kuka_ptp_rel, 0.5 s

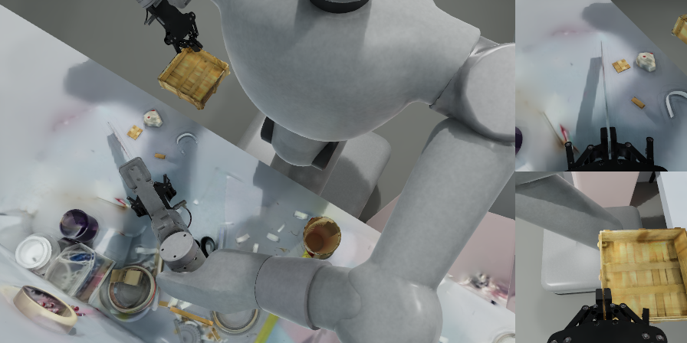R joints -86 23 42 -108 2 -52 76, -75 -313 63, 3 70 -71, 100 -4 0, 2. L joints -70 0 119 -68 -58 -4 -33, 256 -223 55, -35 -73 -59, -90 44 0, 2. Camera 356 102 952, -26 -15 -95, -50 86 0

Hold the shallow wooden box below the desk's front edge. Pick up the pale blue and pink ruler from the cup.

R: GRIP(0.0)
L: PTP_REL {A1 0.98, A2 -0.19, A3 -2.22, A4 -0.17, A5 3.30, A6 4.81, A7 -0.51}
L: GRIP(0.0)
